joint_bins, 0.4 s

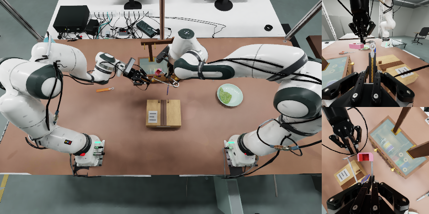R joints 23 12 26 -111 -1 131 -5, 415 -37 243, 6 17 -98, 81 -58 -5, 6. L joints -16 18 -8 -126 -78 111 139, 406 104 189, -31 -88 -36, -94 33 0, 23. Camera -110 8 1027, 37 1 -93, 0 -100 -1

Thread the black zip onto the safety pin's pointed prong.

128 128 128 128 128 128 128 1 126 130 127 129 126 130 128 0
